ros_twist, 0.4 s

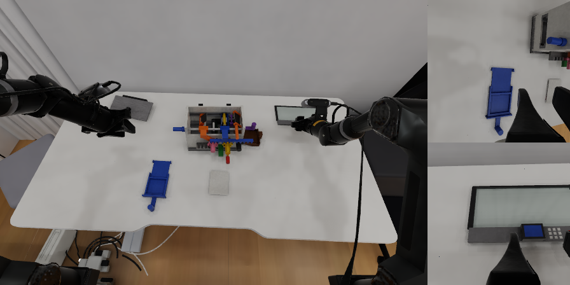R 542 -336 53, 76 -1 -65, -1 -100 0, 52. L 365 256 206, 28 -36 -89, 7 -92 39, 31. Camera 22 -2 684, 54 2 -84, 3 -100 0

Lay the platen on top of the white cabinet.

right_twist: {linear: {x: 0.000, y: -0.001, z: 0.002}, angular: {x: 0.00, y: 0.00, z: 0.00}}
right_gripper: {position: 0.052}
left_twist: {linear: {x: 0.000, y: 0.000, z: 0.000}, angular: {x: 0.00, y: 0.00, z: 0.00}}
left_gripper: {position: 0.030}
